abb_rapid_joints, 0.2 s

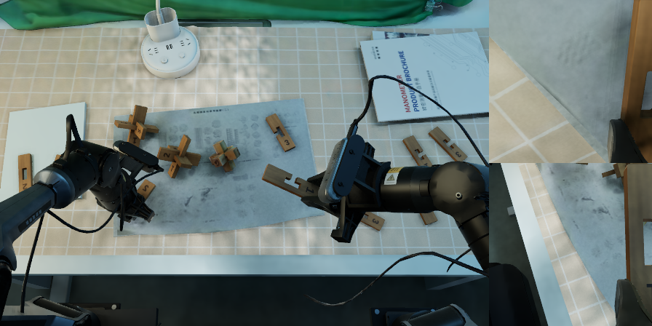R joints 19 61 -51 40 61 -65, 191 -101 240, 21 66 -72, 95 -32 -2, 25. L joints -20 86 -41 0 50 13, 215 230 42, -4 0 -100, -49 -87 2, 25. Camera -21 -4 855, 38 1 -92, 2 -100 0
T_ROB_R: MoveAbsJ [19.2,61.2,-51.2,39.6,61.3,-64.7], vmax, fine, tool0;
T_ROB_R: g_MoveTo 24.6;
T_ROB_L: MoveAbsJ [-19.9,86.4,-41.3,-0.3,50.0,13.1], vmax, fine, tool0;
T_ROB_L: g_MoveTo 24.6;

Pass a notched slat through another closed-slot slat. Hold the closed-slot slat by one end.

T_ROB_R: g_MoveTo 0.0;
T_ROB_L: MoveAbsJ [-20.5,86.9,-41.3,0.2,49.6,12.5], vmax, fine, tool0;
T_ROB_L: g_MoveTo 0.0;
